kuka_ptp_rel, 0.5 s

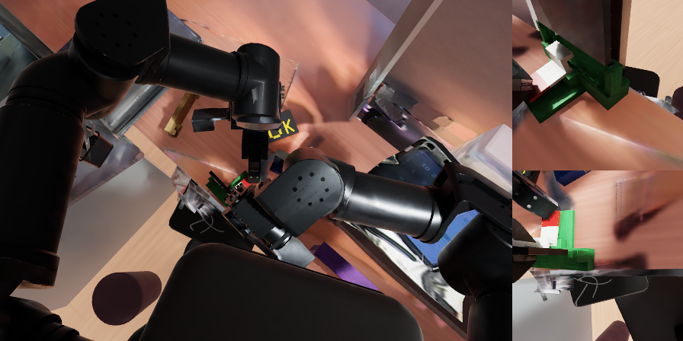R joints -53 -16 86 -110 61 -60 72, 223 83 109, 14 24 -96, -88 47 -1, 7. L joints -80 16 -123 -76 -108 -53 51, 297 78 36, -62 -18 -76, 73 22 -65, 0. Camera 154 28 853, 19 6 -98, 31 -95 0

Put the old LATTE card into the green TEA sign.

R: PTP_REL {A1 0.43, A2 -0.03, A3 0.15, A4 0.36, A5 1.31, A6 -0.06, A7 -0.86}
R: GRIP(0.0)
